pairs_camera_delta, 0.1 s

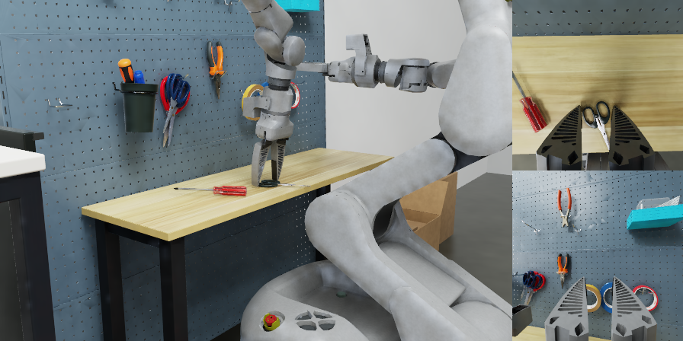R 118 -300 1553, -86 -16 49, 51 -19 84, 62. L 26 19 1422, -12 94 32, 65 -17 74, 71. Camera 339, -1 -98 -21

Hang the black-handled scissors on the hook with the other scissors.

R: position x=+0 y=+0 z=+0 rotation rx=+0.0 ry=+0.0 rz=-0.1 grip=+2 | L: position x=+0 y=+0 z=-1 rotation rx=-0.3 ry=+0.1 rz=+0.3 grip=-12
